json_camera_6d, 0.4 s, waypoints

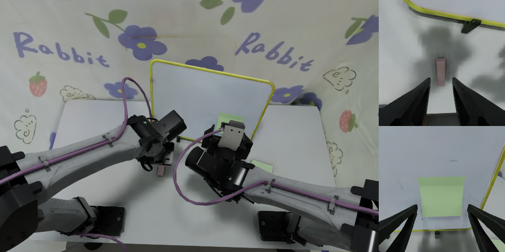R 123 19 623, 23 -66 72, 97 23 -10, 89. L -97 107 651, 1 36 93, 100 7 -4, 39. Camera 708, -1 -36 -93
{"right": {"position": [0.123, 0.019, 0.623], "rotation": [0.103, -0.718, -0.689, 0.967, 0.234, -0.100], "gripper": 0.089}, "left": {"position": [-0.097, 0.107, 0.651], "rotation": [0.084, -0.929, 0.361, 0.996, 0.074, -0.042], "gripper": 0.039}}

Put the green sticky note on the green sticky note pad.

{"right": {"position": [0.124, 0.017, 0.631], "rotation": [0.096, -0.721, -0.687, 0.971, 0.221, -0.097], "gripper": 0.089}, "left": {"position": [-0.099, 0.097, 0.621], "rotation": [0.083, -0.930, 0.358, 0.996, 0.072, -0.045], "gripper": 0.040}}
